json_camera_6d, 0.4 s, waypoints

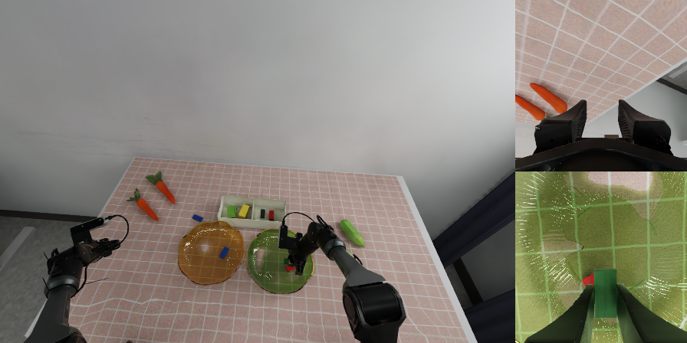R 120 322 875, -28 65 71, 12 -71 69, 18. L -509 252 788, -27 18 95, -90 31 -32, 36. Camera 903, 3 -68 -73
{"right": {"position": [0.120, 0.322, 0.875], "rotation": [-0.954, -0.276, -0.119, 0.120, -0.712, 0.692], "gripper": 0.018}, "left": {"position": [-0.509, 0.252, 0.788], "rotation": [0.354, 0.932, -0.076, -0.895, 0.314, -0.316], "gripper": 0.036}}

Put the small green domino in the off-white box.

{"right": {"position": [0.074, 0.193, 0.911], "rotation": [-0.763, -0.629, 0.152, 0.599, -0.596, 0.535], "gripper": 0.005}, "left": {"position": [-0.509, 0.252, 0.788], "rotation": [0.353, 0.932, -0.078, -0.895, 0.313, -0.318], "gripper": 0.036}}
